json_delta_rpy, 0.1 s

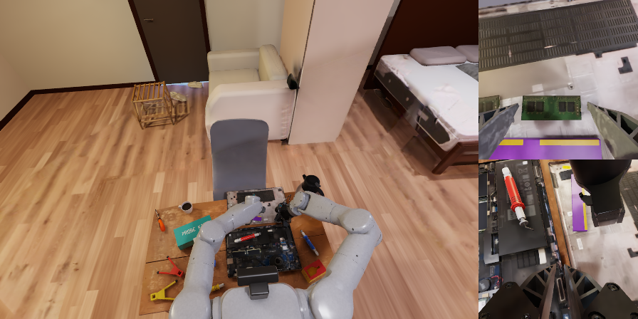R 457 -170 86, 10 49 -87, 98 -21 0, 9. L 564 -60 16, 39 -7 -92, -20 -98 0, 79. Camera -90 41 1251, 66 -3 -75, -9 -100 -3

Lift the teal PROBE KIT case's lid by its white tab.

{"right": {"grip": 0.10}, "left": {"grip": 0.97}}
